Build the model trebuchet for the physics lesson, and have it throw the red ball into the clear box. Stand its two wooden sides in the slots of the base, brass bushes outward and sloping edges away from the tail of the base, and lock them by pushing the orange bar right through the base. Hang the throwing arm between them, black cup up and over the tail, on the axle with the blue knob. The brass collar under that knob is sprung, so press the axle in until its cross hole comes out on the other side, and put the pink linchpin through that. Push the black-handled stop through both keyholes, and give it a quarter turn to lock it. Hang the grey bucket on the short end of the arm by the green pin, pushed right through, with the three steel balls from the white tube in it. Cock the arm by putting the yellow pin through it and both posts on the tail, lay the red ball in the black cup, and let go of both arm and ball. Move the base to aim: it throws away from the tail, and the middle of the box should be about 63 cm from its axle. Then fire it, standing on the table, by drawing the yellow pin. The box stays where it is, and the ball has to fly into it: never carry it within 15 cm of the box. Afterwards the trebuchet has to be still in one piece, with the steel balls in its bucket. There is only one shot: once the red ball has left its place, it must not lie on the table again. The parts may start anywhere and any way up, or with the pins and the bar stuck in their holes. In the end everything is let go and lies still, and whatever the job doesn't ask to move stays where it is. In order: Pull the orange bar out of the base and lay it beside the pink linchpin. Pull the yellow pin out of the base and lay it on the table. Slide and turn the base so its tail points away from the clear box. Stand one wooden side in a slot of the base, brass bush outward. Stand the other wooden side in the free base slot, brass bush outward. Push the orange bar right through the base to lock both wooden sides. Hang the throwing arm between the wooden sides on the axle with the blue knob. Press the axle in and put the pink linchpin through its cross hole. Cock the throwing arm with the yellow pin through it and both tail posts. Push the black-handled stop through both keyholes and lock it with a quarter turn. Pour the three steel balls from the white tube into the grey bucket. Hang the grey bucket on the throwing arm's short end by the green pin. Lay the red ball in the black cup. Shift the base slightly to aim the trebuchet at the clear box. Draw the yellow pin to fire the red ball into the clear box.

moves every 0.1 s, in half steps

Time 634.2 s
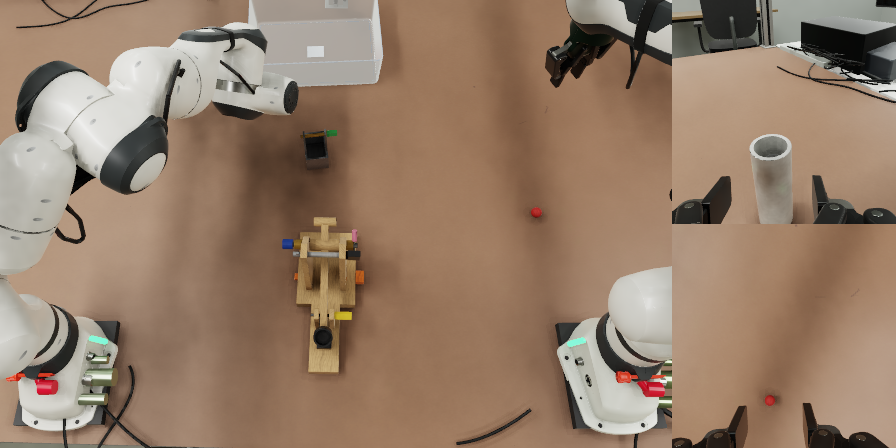C565 R607709420500600500591501542044e629616306 L403769476420538546550500587060e415665365

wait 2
L492510502
L484518508
L474530515
L470538521
L473544526
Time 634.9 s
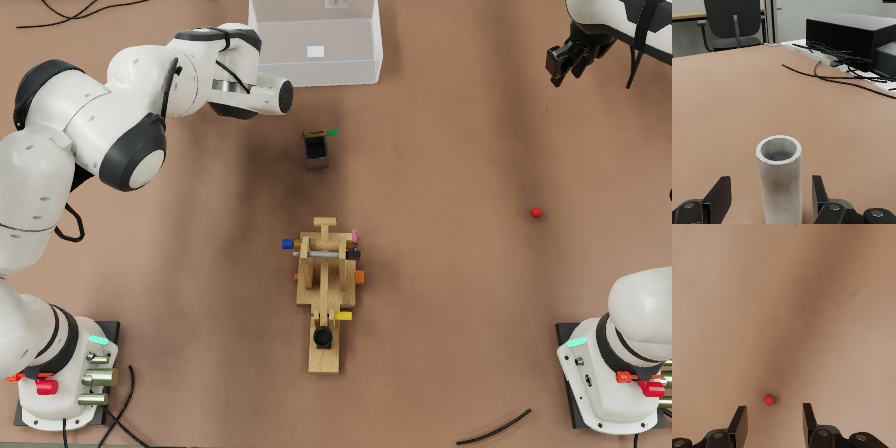C565 R608709420500600500591500543044e629616306 L399771476419539544548501588060e414665366

L478542528
L484538527
L489530529504506503500
R498502496 L495526531505506502500
R498504496 L496524533505506502500
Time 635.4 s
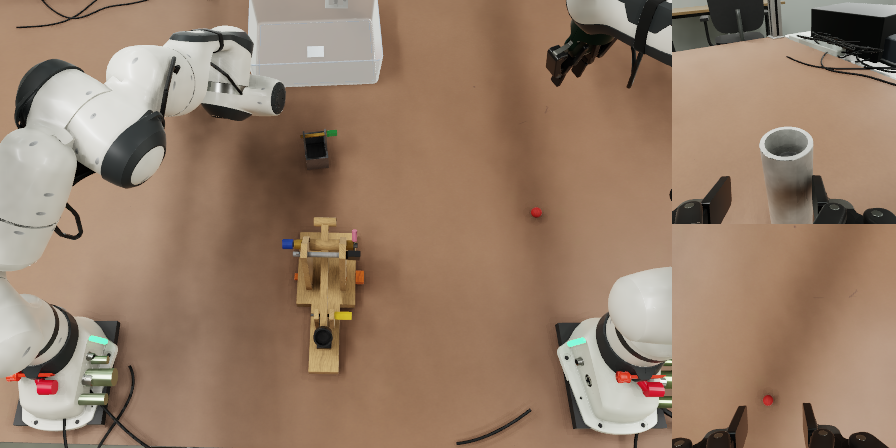C565 R608709420500600500590500543044e629616306 L395776476419540542547503588060e413667368

R499504498 L495522536507506501500
L496520537508506503500
L496520537508506503500
L499518536508506503500
L501516535508508503500
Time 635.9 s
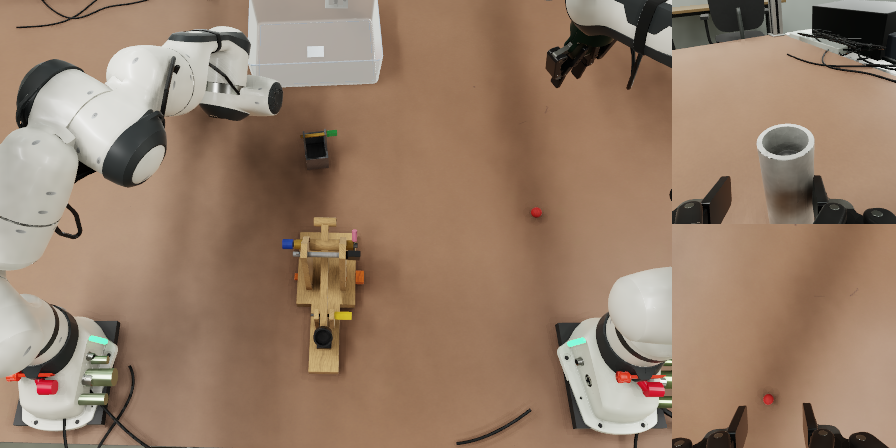C565 R608709420500600500590500543044e629616306 L393777477419540542547503588060e412668369

L504514531508508503500
L504512531508508503500
L506510531508506503500
L506510531508506503500
L506508526505506502500
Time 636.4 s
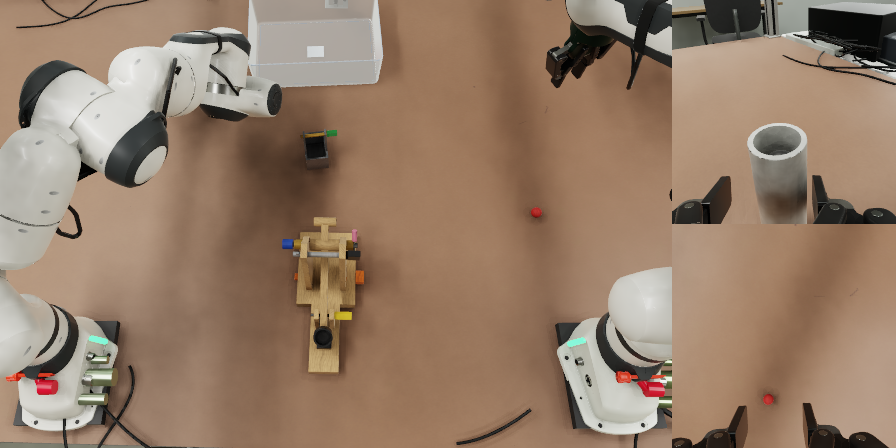C565 R608709420500600500590500543044e629616306 L393778479419539544549501587060e413670369

L505506520505504502500
L505502511
L504498505
L504496500
L503494496
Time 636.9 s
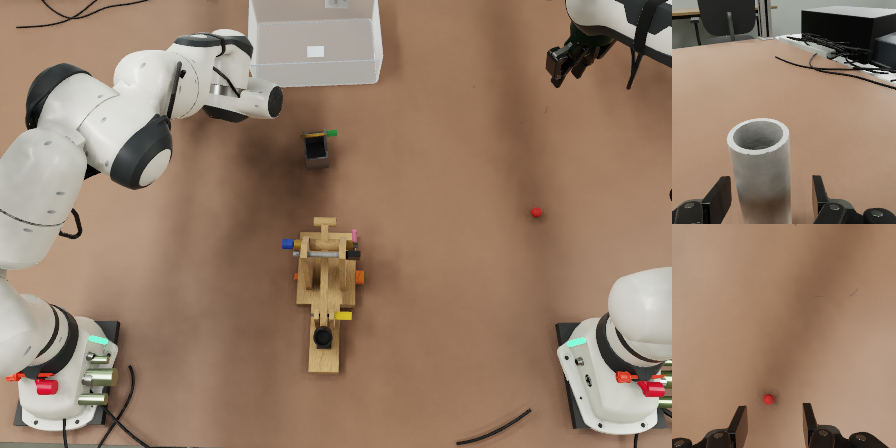C565 R608709420500600500590500543044e629616306 L394779481420538546550500587060e413672370

L500496496
L497496495
L497498495
L496498495
L497498495
L497498495
L497498495
L497498493
L497498493
L495498489
L494496487497498499500
L494496487
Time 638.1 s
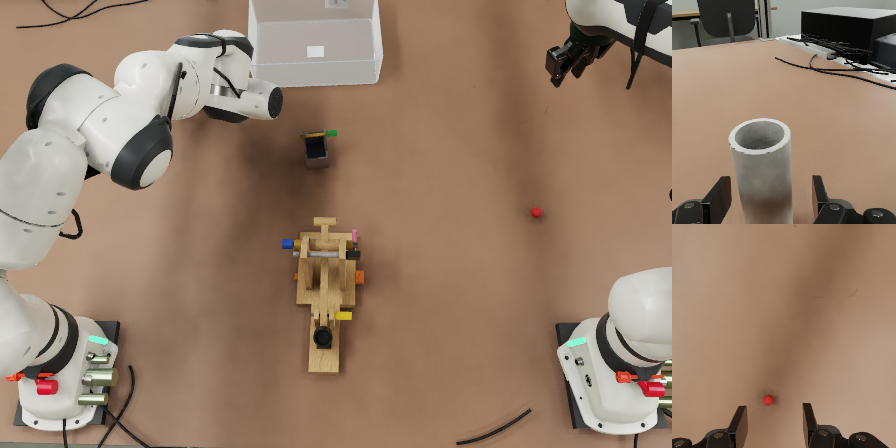C565 R607709420500600500590500543044e629616306 L393779481420537546550500587060e414672370

L495494489
L496494491
L496494491
L498494492
L498494492
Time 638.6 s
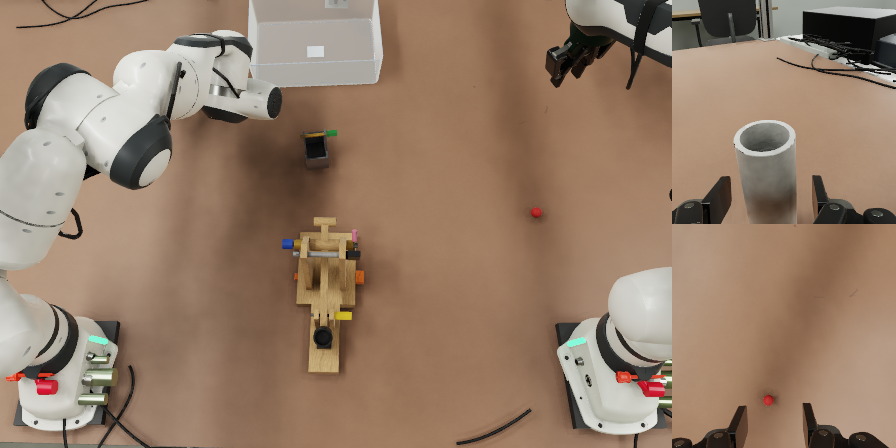C565 R607709420500600500590500543044e629616306 L393779480420538546550501587060e413671370

L499496494
L499498494
L500500496
L503502496
L504504498
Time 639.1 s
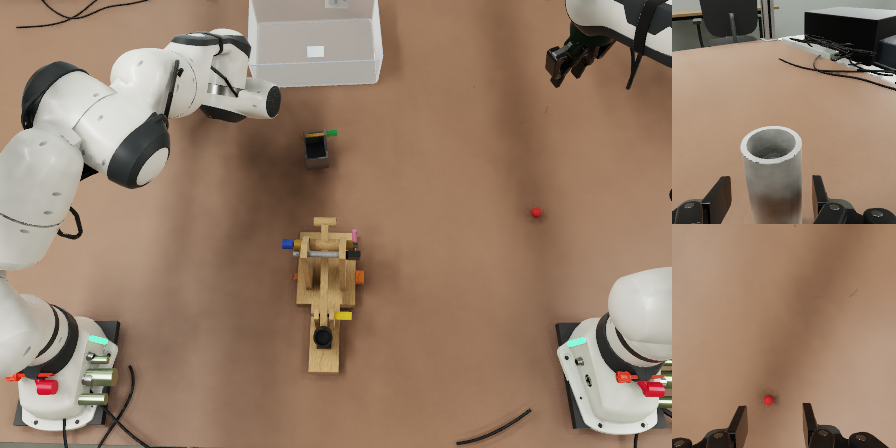C565 R607709420500600500590500543044e629616306 L393778480419538546549501587060e413670369

L504504498
hold
hold
hold
hold
L498502501500500500460
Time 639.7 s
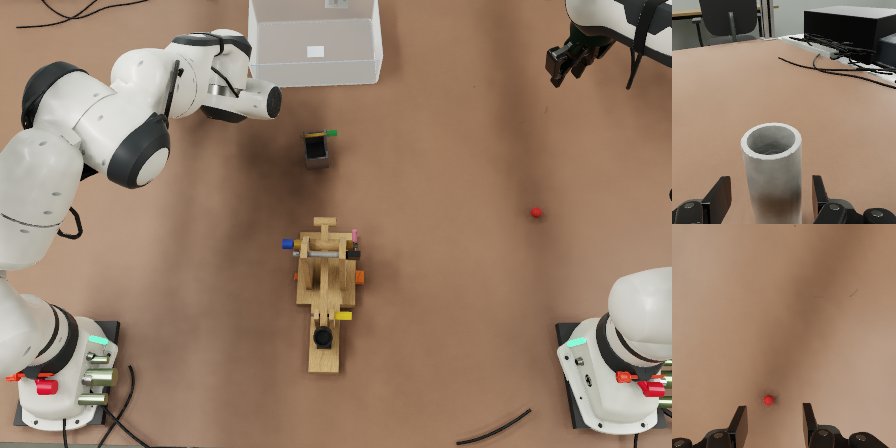C565 R607709420500600500590500543044e629616306 L393778479420538546550501587059e413670369

L498502501500500500460
L498502501500500500460
L499502503500500500460
L499502503500500500463
L499502503500500500464
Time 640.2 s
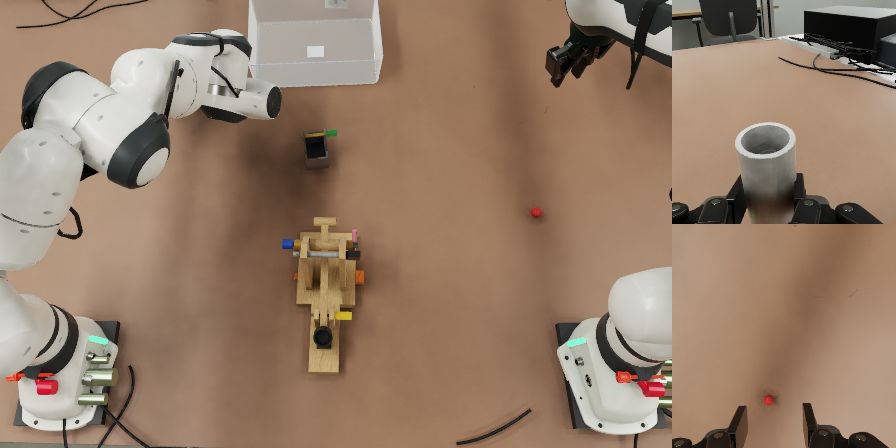C565 R607709420500600500590500543044e629616306 L393778479420538546550501587036e413670369

L499502503500500500465
L499502503500500500465
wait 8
L501496502
L501488502
L501470502
L501452502
L506418499
L513388494497502499490
L526364479495506498490
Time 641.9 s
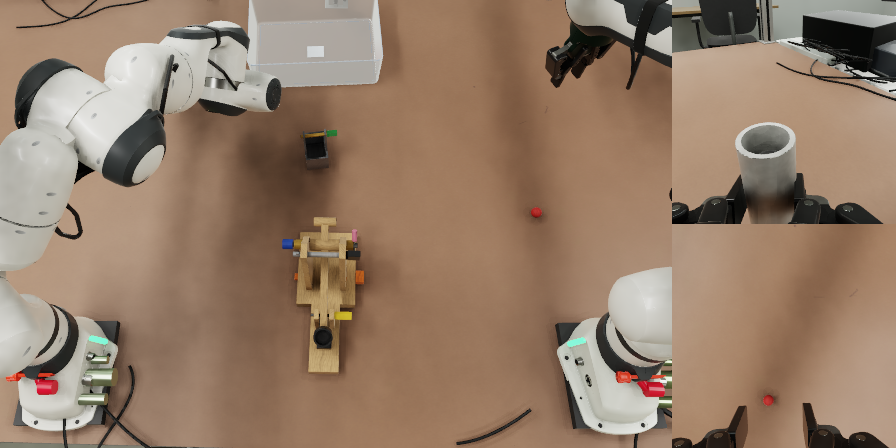C565 R607709420500600500590500543044e629616306 L394772481420539546550499587036e412666367

L534348464492510497490
L552350442491514495490
L567358426488518493490
L574386419488520493490
L574410417485520492490
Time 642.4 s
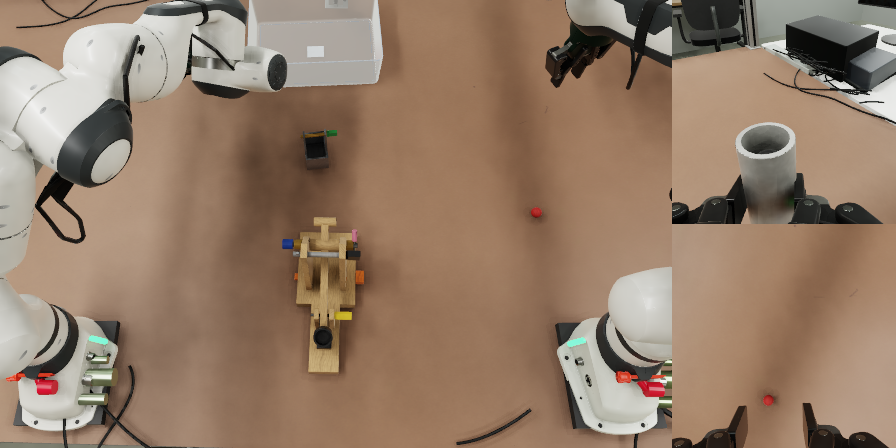C565 R607709420500600500590500543044e629616306 L406750475427546551557498582036e407649358

L568432419485520492490
L566450425485522492490
L570460427487522491490
L572466428487524491490
L551470445489518494490
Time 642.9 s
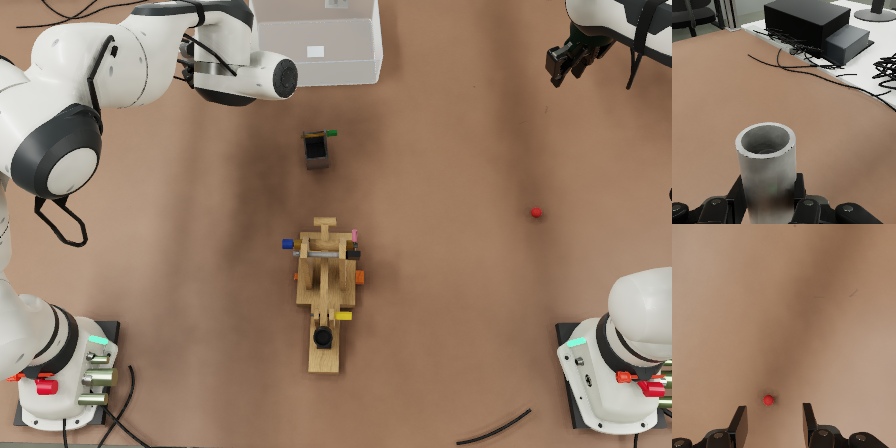C565 R607709420500600500590500543044e629616306 L420745464437554555565499576036e403640349

L552472447489518494490
L557474447488520493490
L569476441487522491490
L552474451489518496490
L557474447489518496490
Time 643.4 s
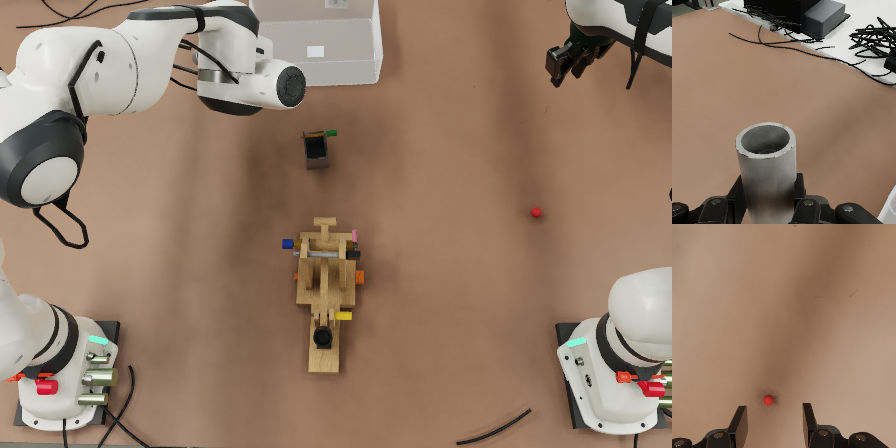C565 R607709420500600500590500543044e629616306 L432745456446562557572500569036e401636345

L560476445489520494490
L570478438488522493490
L552476451491518495490
L555474448489520496490
L561474447489520494490
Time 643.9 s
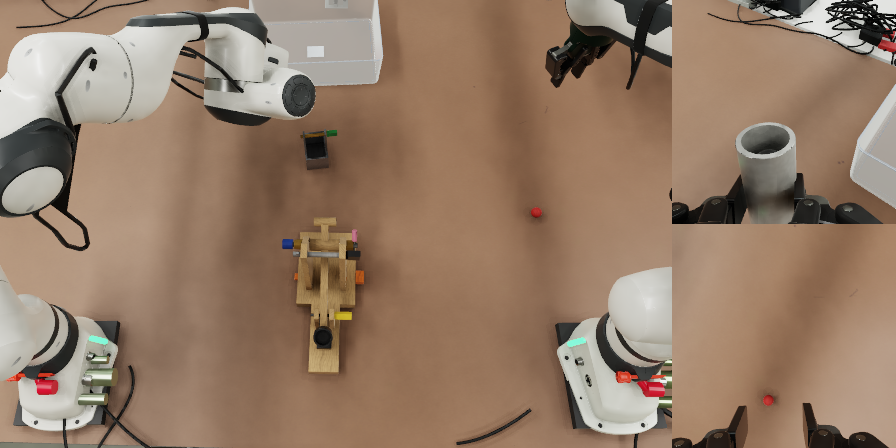C565 R607709420500600500590500543044e629616306 L443745448454568558578500562036e400633341

L571476440486524493490
L553476453489518496490
L554476450490520498490
L559478448489520496490
L569478441487524495490
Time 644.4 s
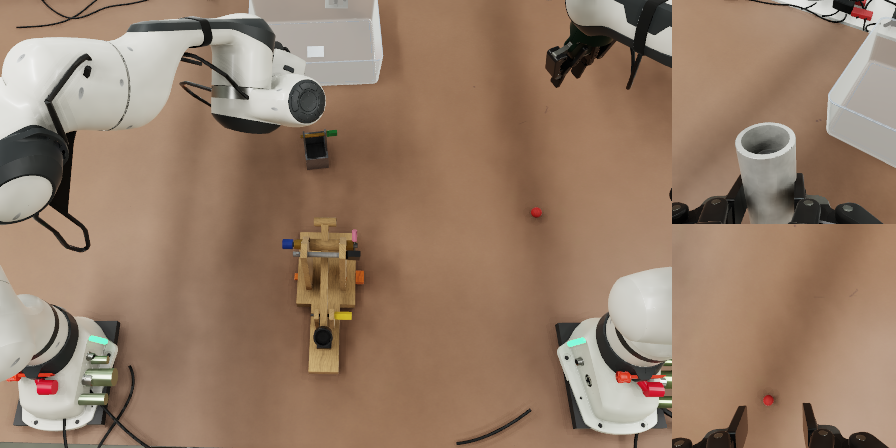C565 R607709420500600500590500543044e629616306 L456745439464574556584500555036e400632339

L553478453489520496490
L555478452490520498490
L559482448489520496490
L570486443487524495490
L554484455490520498490
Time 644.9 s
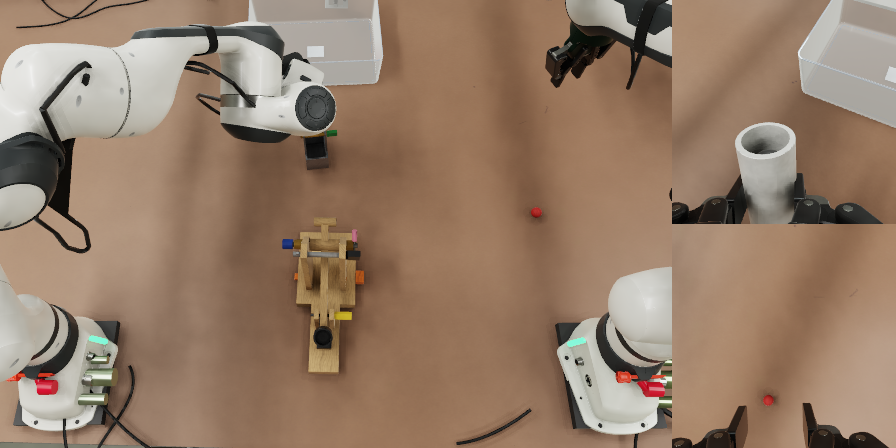C565 R607709420500600500590500543044e629616306 L468746430473580554589499546036e400632337

L555490457490520498490
L561498456490520498490
L570504452488522497490
L574520450488522499490
L573536453488522499490
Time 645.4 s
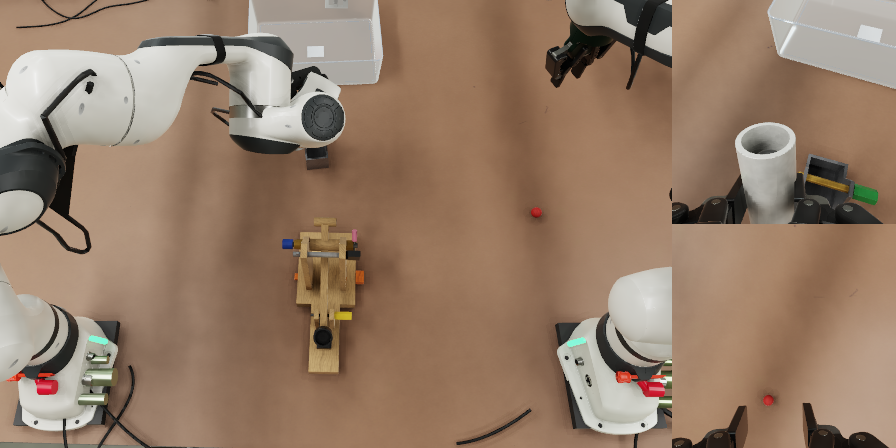C565 R607709420500600500590500543044e629616306 L478749421481585550593499537036e401632336

L572548460488520499490
L567560469491518500490
L563568475491518500490
L559570479491516500490
L550570485491514500490
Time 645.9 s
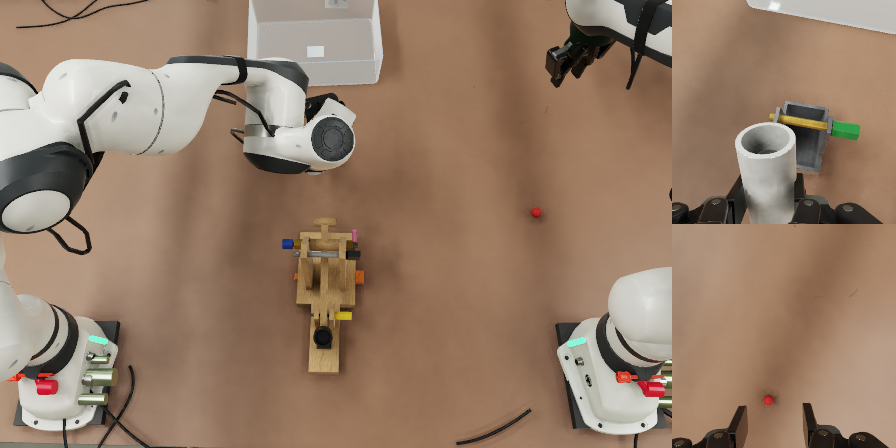C565 R607709420500600500590500543044e629616306 L487762414487588545595499530036e407637339

L542562491488512499490
L536552496488510499490
L531534501491508500490
L526526503488508499490
L523520502486508498490
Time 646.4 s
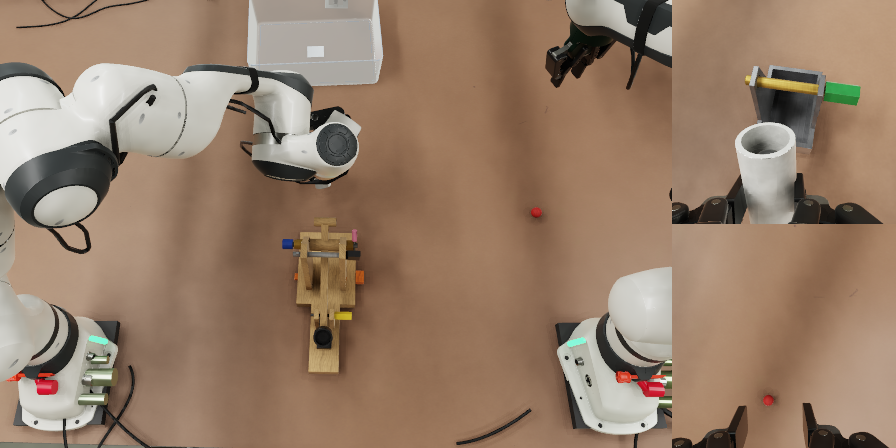C565 R607709420500600500590500543044e629616306 L490773412489592538596500528036e411642343

L521516503485508496490
L518514505487508495490
L518512505488508497490e505510511
L516512501485508496490e502512514
L518512500480508496490
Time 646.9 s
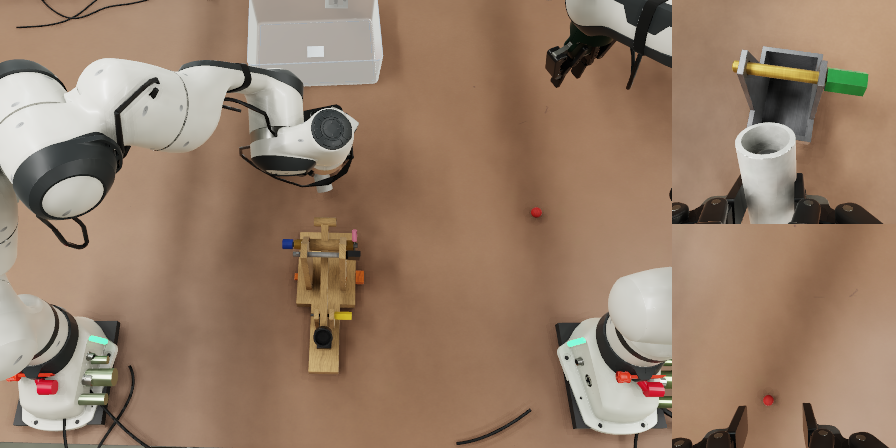C565 R607709420500600500590500543044e629616306 L490777412492595529596500528036e411643346

L517506503483508497490
L516504506485508496490
L518500505489508496490
L518498500492508497490
L517496499496508500490
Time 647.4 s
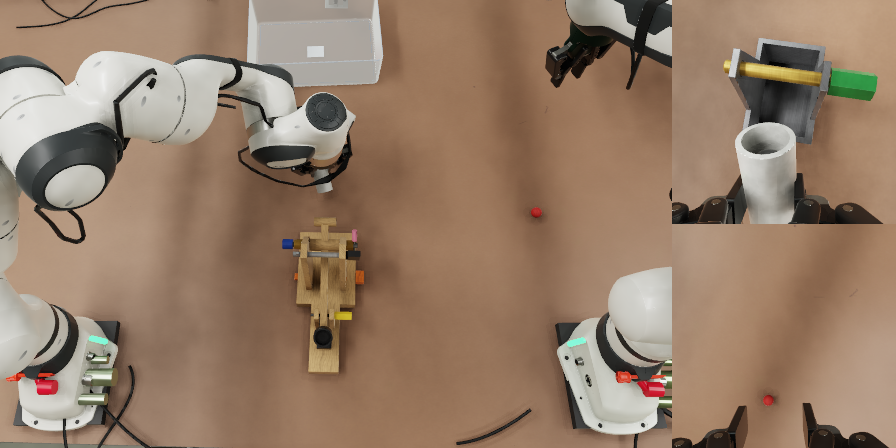C565 R607709420500600500590500543044e629616306 L490779412494597522596500528036e410644349

L517494499497508499490
L517494499498506501490
L515494499500506500490
L512494501
L507498501
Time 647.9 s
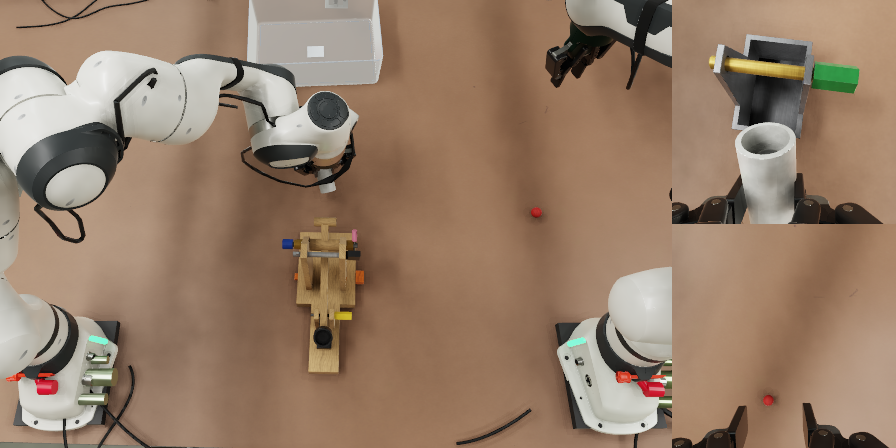C565 R607709420500600500590500543044e629616306 L492778412495598521597499525036e410645349

hold
hold
hold
L496498500
L496498500
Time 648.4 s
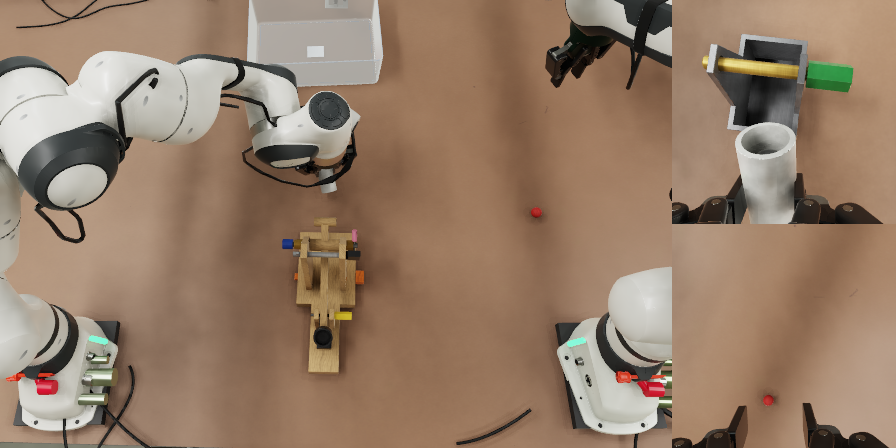C565 R607709420500600500590500543044e629616306 L493778412495598521597499525036e410645349

L496498500
L497498499
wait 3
L498496501503502501490
L496494502505504502490
L494488501512508503490
L492484502520510504490
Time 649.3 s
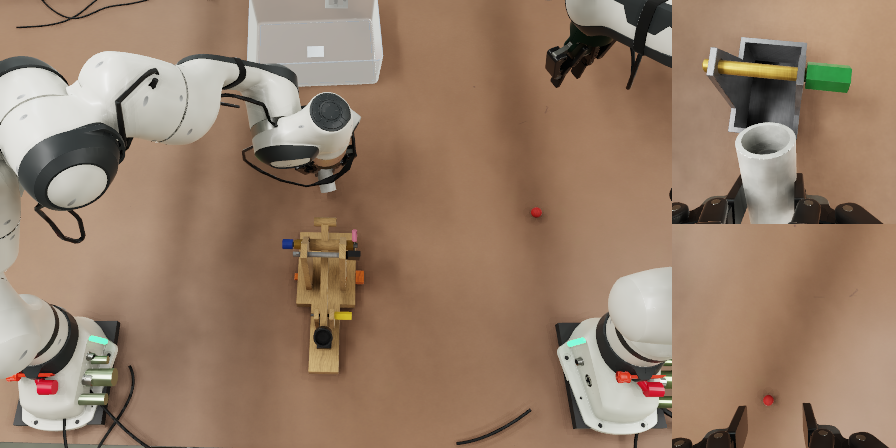C565 R607709420500600500590500543044e629616306 L493778412494597523598500522036e411645349

L488478497527514505490
L482474495533514504490
L480476490525514501490
L481480487516512497490
L481492489499508494490
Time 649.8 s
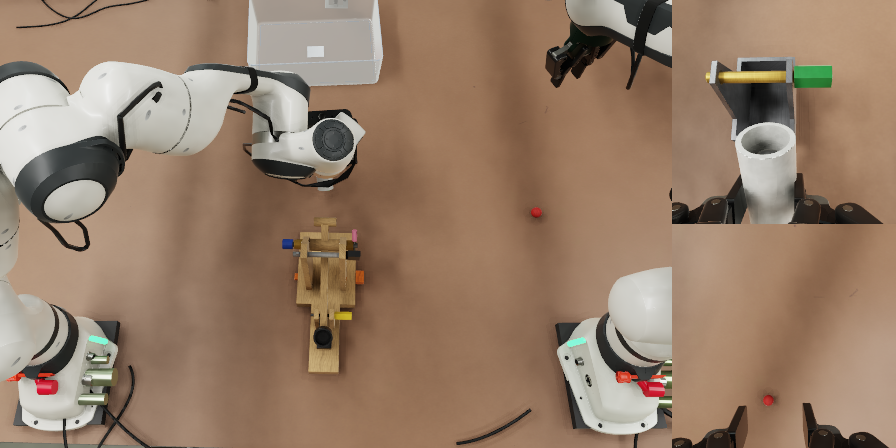C565 R607709420500600500590500543044e629616306 L492776412492593536599503513036e412643345

L481500493488506493490
L484508494481504491490
L489514490473504490490
L492514488476502491490
L499512487481502491490
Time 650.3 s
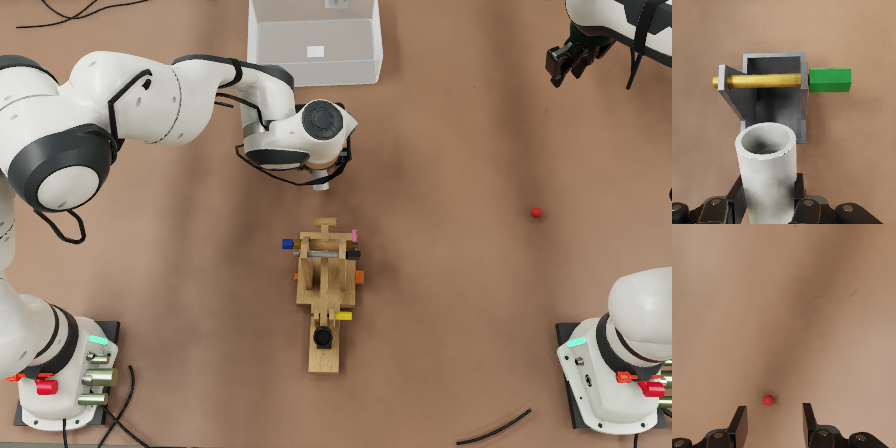C565 R607709420500600500590500543044e629616306 L489777413495596526599502512036e409643348

L503512488488502493490
L507510486490502494490
L507510486493502494490
L506508489495502494490
L505508491496502495490
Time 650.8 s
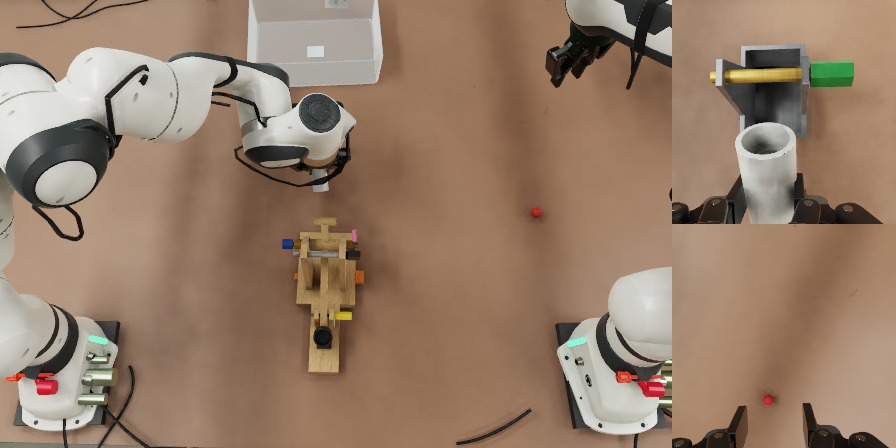C565 R607709420500600500590500543044e629616306 L490777412496597523599502511036e408643349

L504508494
L500506496
L498504496
hold
hold
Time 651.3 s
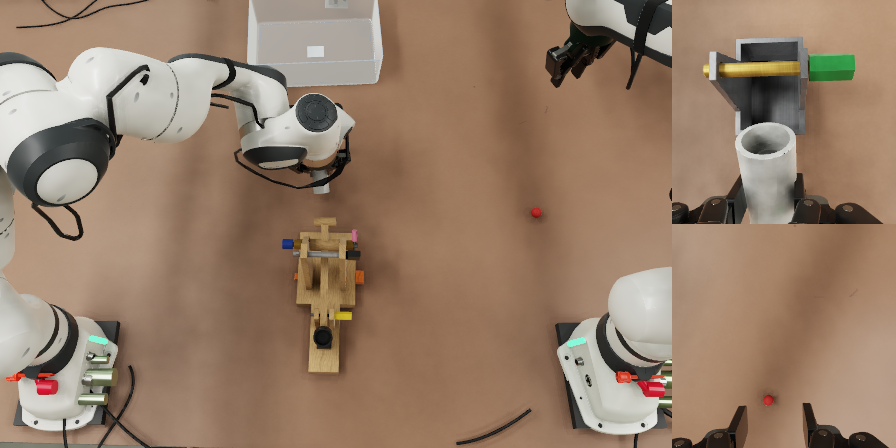C565 R607709420500600500590500543044e629616306 L490778411498598521599500510036e408643350

hold
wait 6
L498492501486498498490
L497490499471498496490
L495486504458500495490
L494484511454500497490
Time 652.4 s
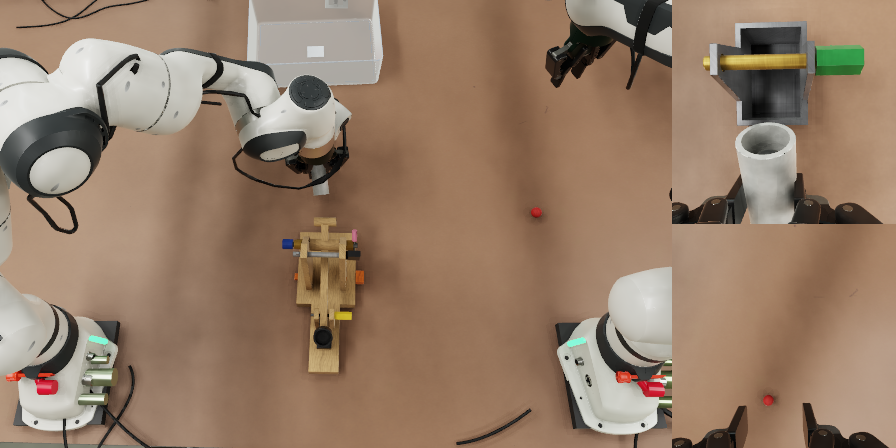C565 R607709420500600500590500543044e629616306 L490778410500599510599499511036e405643352

L501486515450500497490
L509494514447502496490
L516502510449502495490
L519506511452502496490
L519510509459502497490
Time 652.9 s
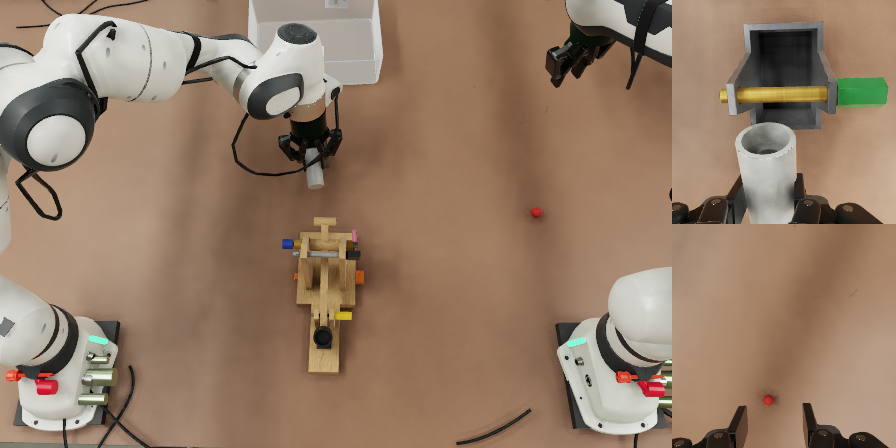C565 R607709420500600500590500543044e629616306 L487773412503598478599499511036e400647362

L519510509463500497490
L520508506468500497490
L518504505472500498490
L516502506475500499490
L511500506478500499490
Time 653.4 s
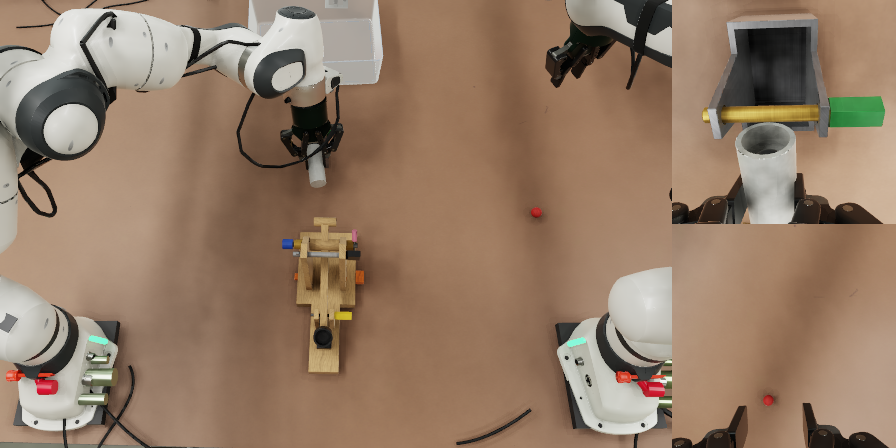C565 R607709420500600500590500543044e629616306 L488773412506593463599498511036e399654369

L510500506478500499490
L509502505478500499490
L507502506476500500490
L507502506476500500490
L508502507476500500490
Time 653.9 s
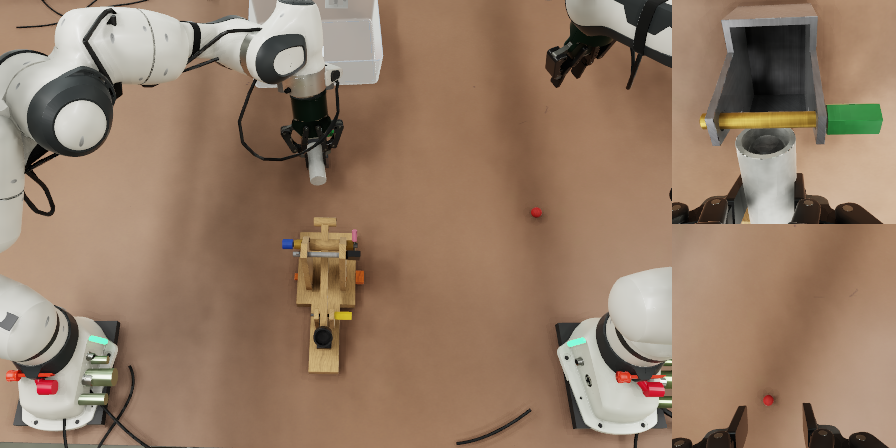C565 R607709420500600500590500543044e629616306 L488772412506588453599499511036e400659372

L508502507475500499490
L506502508475500499490
L507504510475500499490
L504506509476500500490
L504510509478500499490
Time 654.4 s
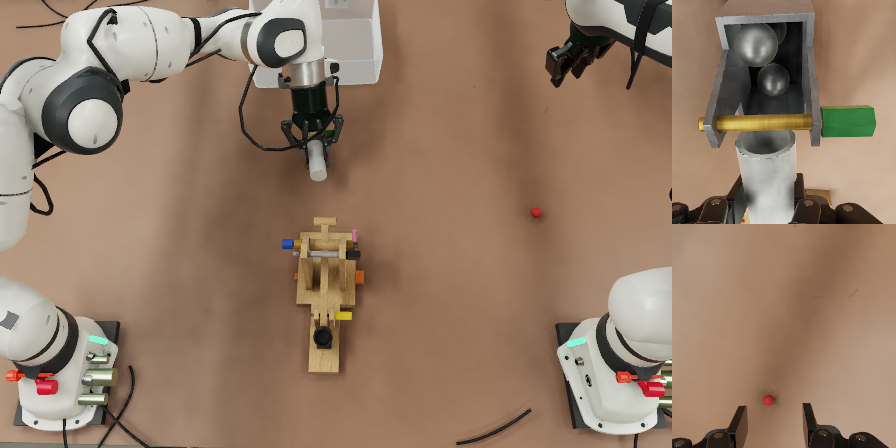C565 R607709420500600500590500543044e629616306 L489769413508582443599499511036e400666376

L503514507480500500490
L503516507485500501490
L503518505487500501490
L502516504490500502490
L500516500493500503490
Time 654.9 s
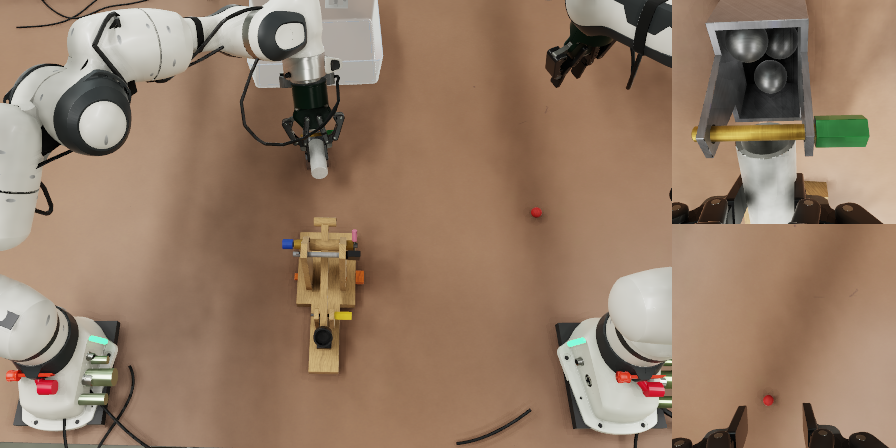C565 R607709420500600500590500543044e629616306 L489769414508578438599498511036e401671378

L498516501495500503490
L499514503
L502510504
L502504504
hold
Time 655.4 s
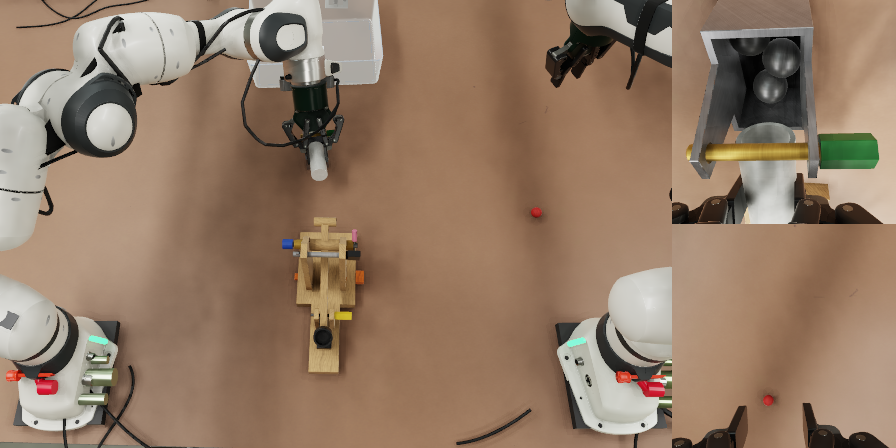C565 R607709420500600500590500543044e629616306 L489771414508576436599499511036e402675379

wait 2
L496500500
L494500501
L494500501
L494500501
L494500501
L494500501
L494500501504500503490
L496498500508500503490
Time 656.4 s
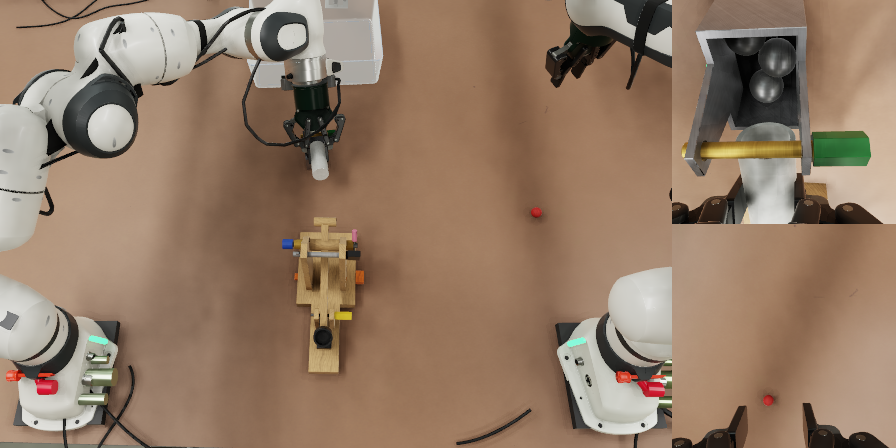C565 R607709420500600500590500543044e629616306 L490771414508577436599499511036e402674378

L496496497517500503490
L497494495526500503490
L497482493536500505490
L493472490543500506490
L481448493544498508490
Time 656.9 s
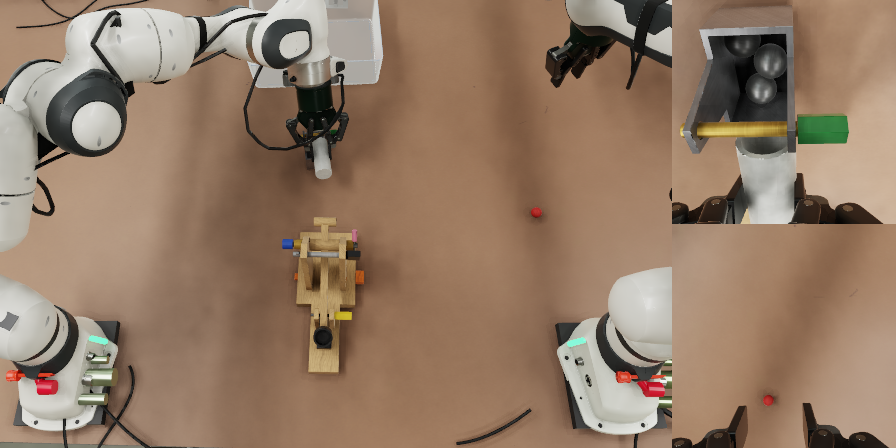C565 R607709420500600500590500543044e629616306 L492769415507586449599499511036e401665374

L469430499544496508490
L446408512541490507490
L432396525541486507490
L412400539542480509490
L400410547544478508490
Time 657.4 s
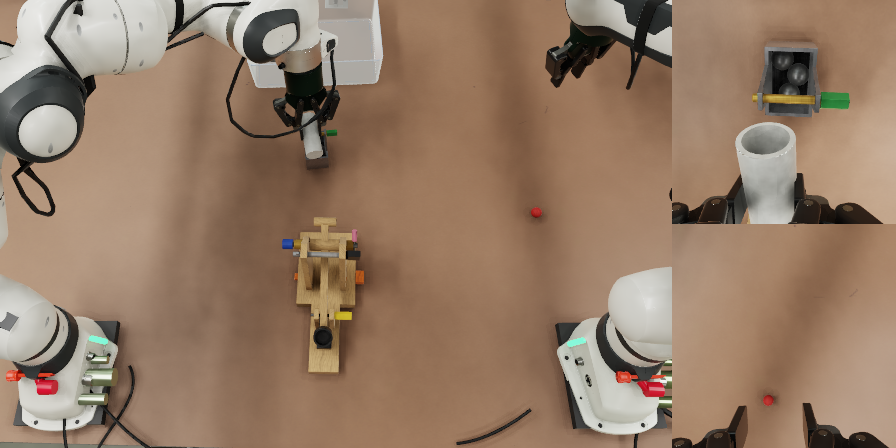C565 R607709420500600500590500543044e629616306 L485751420505596472598500518036e396646363

L396434547544476508490
L399456543542476509490
L415476531535480508490
L421488530533480509490
L422494537536480510490
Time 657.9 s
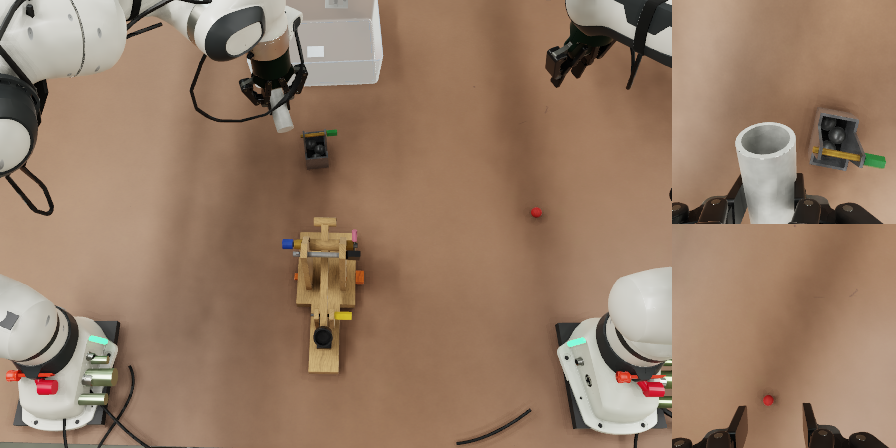C565 R607709420500600500590500543044e629616306 L468743430500600495595501532036e389633351

L436498532530482508490
L432500534533482509490
L431500537534480511490
L442500532531484510490
L440500533532484512490
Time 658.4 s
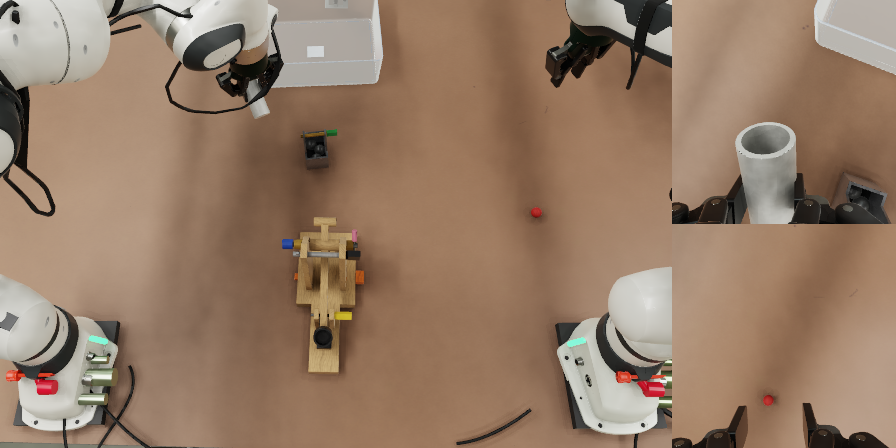C565 R607709420500600500590500543044e629616306 L455742439491599513590502544036e386630346

L437498536533482513490
L446500530529484511490
L445500533529484511490
L440500537532482512490
L448500531527484511490
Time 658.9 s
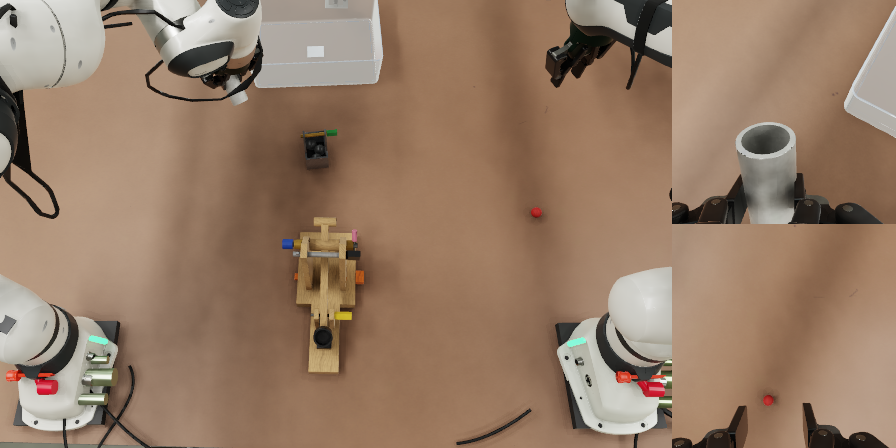C565 R607709420500600500590500543044e629616306 L442742448478593529584503555036e385629345

L445502533527484511490
L442502536529484515490
L450502530524486513490
L445504533526484517490
L440508537525482519490
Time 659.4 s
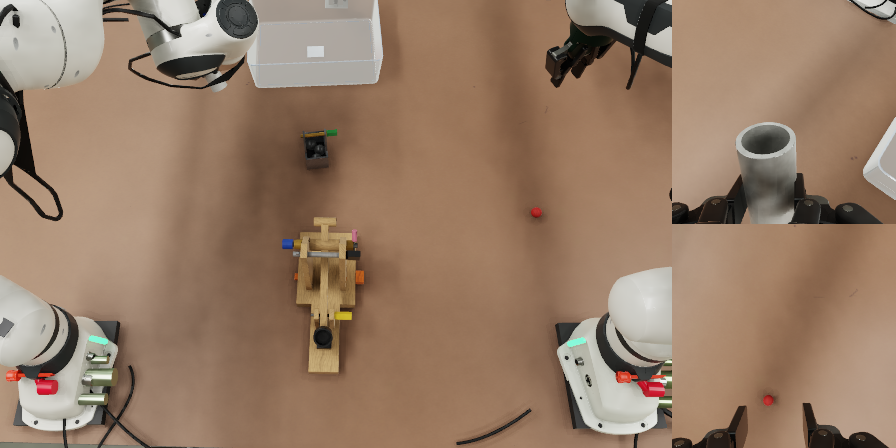C565 R607709420500600500590500543044e629616306 L429740456465584541577500564036e386629345

L449510533522484518490
L448516535523482520490
L445518543524482522490
L455516541521484521490
L456524547519484522490e544536537
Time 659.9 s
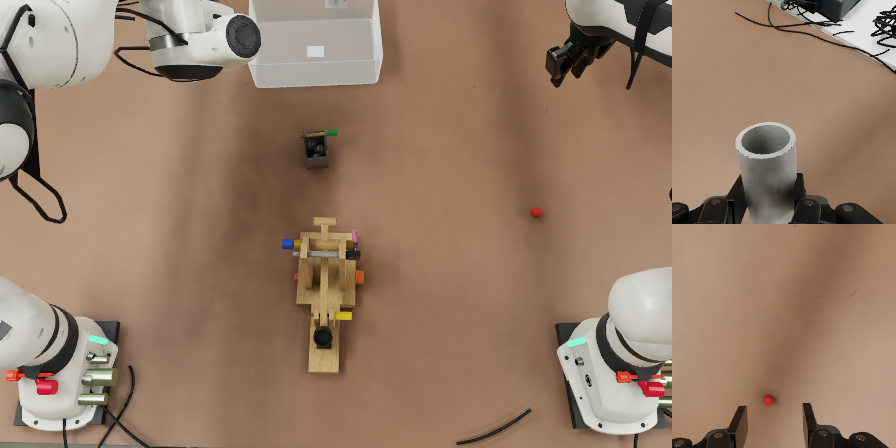C565 R607709420500600500590500543044e629616306 L415741463449572548569501573036e388632348

L452530553520482524490
L459530550519484522490
L459544550520484524490
L459556550520484524490
L461560549518484525490
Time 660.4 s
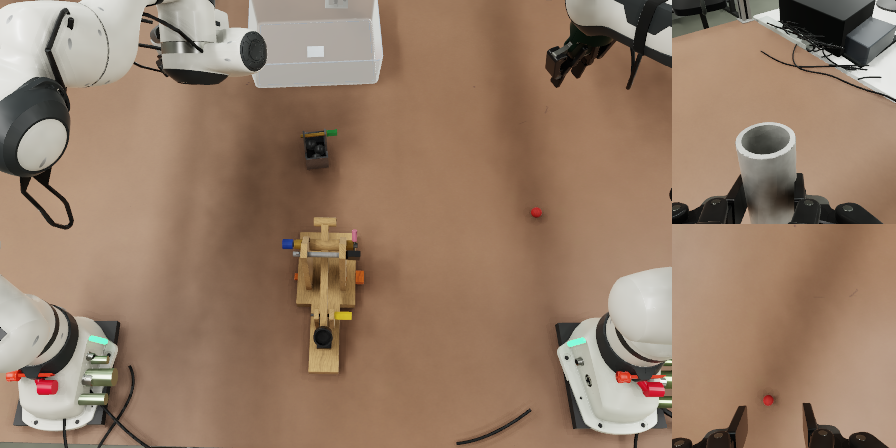C565 R607709420500600500590500543044e629616306 L403745470434558548560500580036e394638354

L467576547516486524490
L470586545515488522490
L472592544514488520490
L478600539511490519490
L483602534509492515490
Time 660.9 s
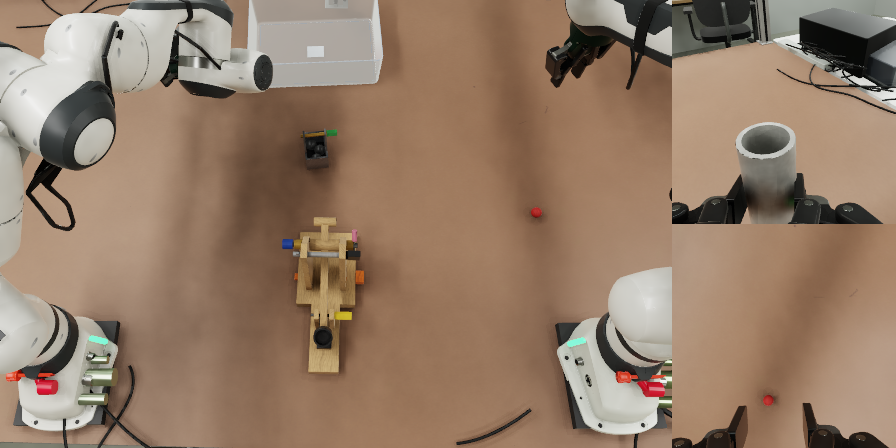C565 R607709420500600500590500543044e629616306 L395758476424545546552501585036e402651364

L491596528509494514490
L498586523507496510490
L504574518503498507490
L507564514503500505490
L508550512
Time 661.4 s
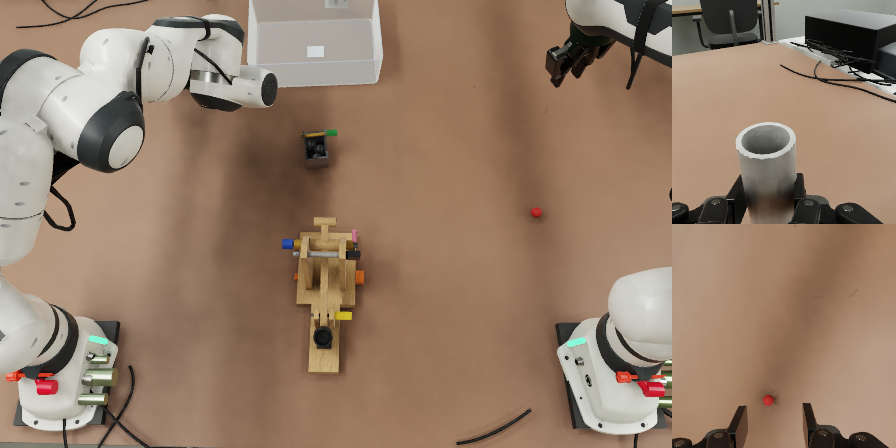C565 R607709420500600500590500543044e629616306 L392770479420540545549501587036e406662370

L508544507
L509540505
L508540503
L507538501
L507538501
